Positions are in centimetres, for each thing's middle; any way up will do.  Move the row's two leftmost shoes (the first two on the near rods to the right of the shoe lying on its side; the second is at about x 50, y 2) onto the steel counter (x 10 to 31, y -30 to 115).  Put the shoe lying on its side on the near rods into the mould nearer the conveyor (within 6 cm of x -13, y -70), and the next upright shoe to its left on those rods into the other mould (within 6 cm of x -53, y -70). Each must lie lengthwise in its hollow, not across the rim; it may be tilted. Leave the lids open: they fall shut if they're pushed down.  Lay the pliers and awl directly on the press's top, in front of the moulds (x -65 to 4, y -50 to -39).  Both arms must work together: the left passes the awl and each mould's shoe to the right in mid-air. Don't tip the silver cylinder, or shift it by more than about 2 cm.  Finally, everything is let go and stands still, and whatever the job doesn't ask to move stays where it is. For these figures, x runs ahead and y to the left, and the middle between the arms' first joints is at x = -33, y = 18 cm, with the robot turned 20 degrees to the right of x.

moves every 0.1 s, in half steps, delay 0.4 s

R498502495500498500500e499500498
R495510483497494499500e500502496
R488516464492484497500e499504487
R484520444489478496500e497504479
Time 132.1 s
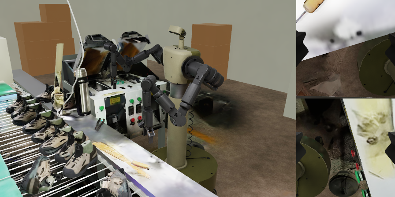C520 R423675782496600500468499595079e449639824 L495693587503600504466497594079e540657582

R479526428487472495500e496502471
R475532415485466496500e496502467
R473536405484464498500e496502462
R472540397483462501500e497502458
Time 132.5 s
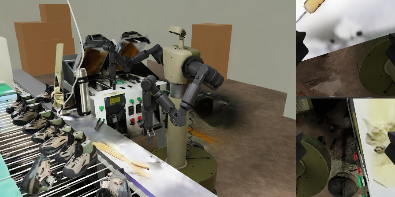C520 R421677776497600495460503592079e449639822 L495693587503600504466497594079e540657582

R472546392484460503500e498500455
R473550394485460505500e499500452
R474552396485462506500e501498452
R474556402486462508500e501498452
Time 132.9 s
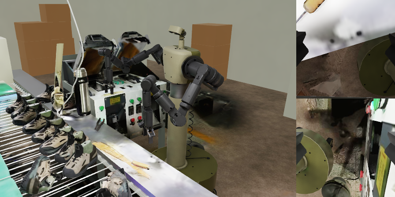C520 R416683756502598483436515576079e448639814 L495693587503600504466497594079e540657582

R476558410490462511500e503496453
R475560419493466514500e504496455
R476558430494468516500e504496459
R479556442496470515500e505496463
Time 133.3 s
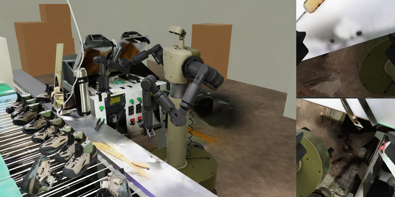C520 R410692733505596471416519550079e448638804 L495693587503600504466497594079e540657582

R482552453498474514500e505496467
R482546464499478513500e505496472
R484538474501482513500e504496479
R489528485502488510500e504498485
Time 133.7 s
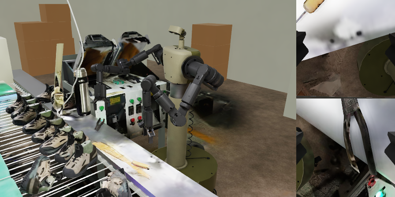C520 R404703716503594466404512524079e449637795 L495693587503600504466497594079e540657582

R496520495502494505500e504502494
R499512503e502502499
R498508505
R499508507
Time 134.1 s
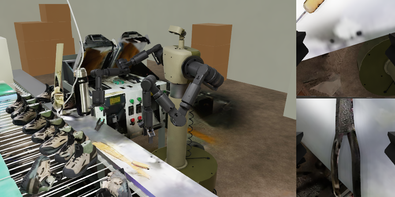C520 R401711707499594465400502508079e450636789 L495693587503600504466497594079e540657582

R501506506
R501508506
R501508506
R499506507
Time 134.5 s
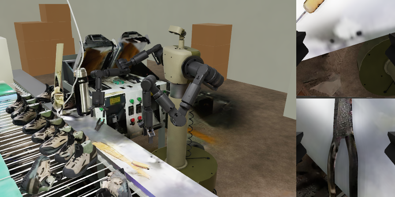C520 R400712706498594465400500506079e450635787 L495693587503600504466497594079e540657582

R499506507
R501508506
R501508506
R501508508
R500508509
R499508507
R501506506
R501506506
R499508507
R499508507
R499508507
R501508506
R501508508
R500506509
R499506507
R501508506
R501508506
R500516500500500500471
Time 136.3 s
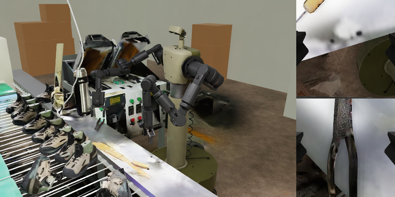C520 R400712706498594465400500506079e450635787 L495693587503600504466497594079e540657582

R501526493500500500471
R502530490502500499478
R504530489
R504522494502498499506
R501524497
R498530496
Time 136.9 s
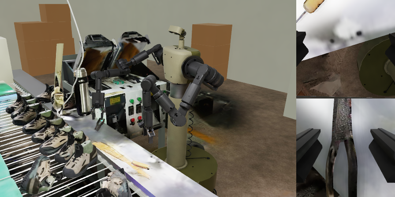C520 R400714705498594465400500506047e450636786 L495693587503600504466497594079e540657582

R500534496
R502534495
R502526499
R500522500
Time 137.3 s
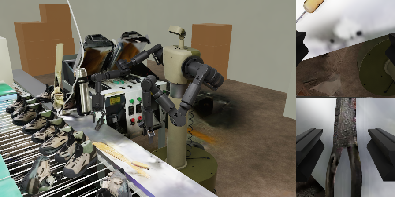C520 R401719702499594465400501504048e451635782 L495693587503600504466497594079e540657582

R500526500
R501518502502502499460
R501510506502502499460
R499508507501500502463
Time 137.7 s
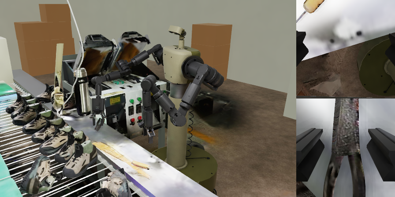C520 R401724700499594465400501505048e453635778 L495693587503600504466497594079e540657582

R501508506501500502469
R501508506502500499469
R501508508502500499469
R502494505
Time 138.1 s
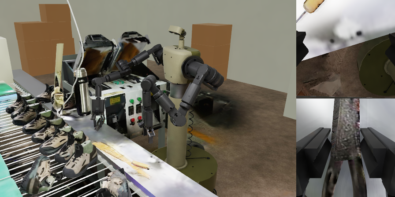C520 R401726699499594465400500504032e453634776 L495693587503600504466497594079e540657582

R502482504
R502478504
R502480504
R502486505
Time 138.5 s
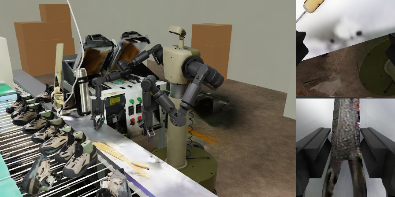C520 R401725699498594465400500504032e453635777 L495693587503600504466497594079e540657582

R504488500
R507486497
R508484494
R510484493
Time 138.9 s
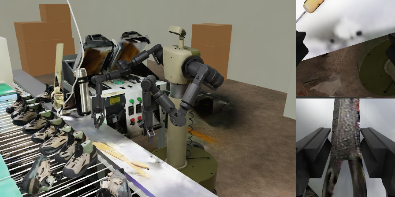C520 R402720698498594465400500504032e452634778 L495693587503600504466497594079e540657582

R507488497
R503498503
R501506506
R501508506
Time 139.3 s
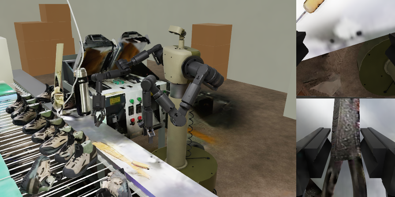C520 R403716697498594465400500504032e452634779 L495693587503600504466497594079e540657582

R501506506
R501506506
R499506507
R499506507
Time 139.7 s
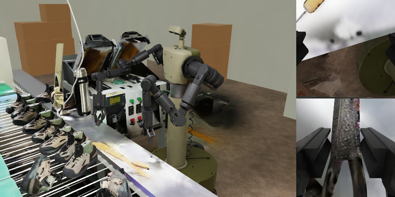C520 R404714696498594465400500504032e452634778 L495693587503600504466497594079e540657582

R501508506
R501506502
hold
hold
hold
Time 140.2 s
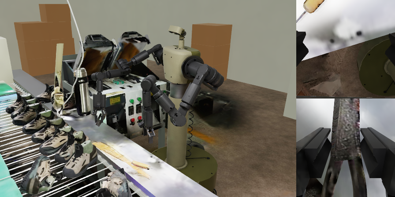C520 R404715696499594465400500504032e452634778 L495693587503600504466497594079e540657582

hold
R488480518503502501490e490490513
R468428562507508501490e468462551
R462378622513512501490e449432597
R485364673523514498490e447410628
R522382703530514493490e462402637
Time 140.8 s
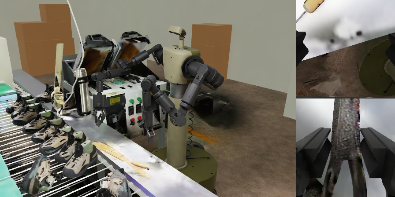C520 R404714697498594466400500504032e451632781 L495693587503600504466497594079e540657582

R546412694531512491490e482414624
R540450635523510492490e496446580
R518480555509504496490e499478533
R504496509
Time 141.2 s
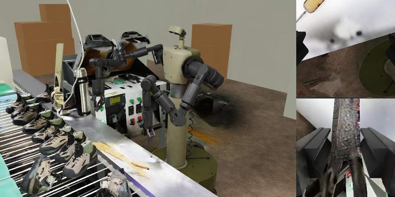C520 R401691724497598478401500514032e443619798 L495693587503600504466497594079e540657582

hold
hold
hold
R491500510499502503490e500496515
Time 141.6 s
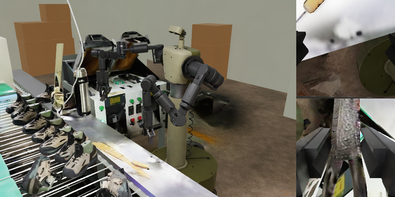C520 R407682748501600492402503520032e441609814 L495693587503600504466497594079e540657582

R471498539494506507490e505482550
R450496575490512511490e513468595
R445494603486518513490e529458625
R454494619481522511490e547456641
R471498622479526507490e562460641
R488498610478528505490e570468624
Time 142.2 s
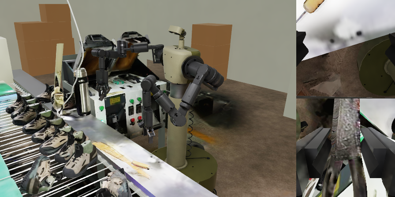C520 R403681752497599488402500522032e443606821 L495693587503600504466497594079e540657582

R499500586479526503490e565478598
R501500552486518502490e543488558
R502500519496506500490e518496521
hold
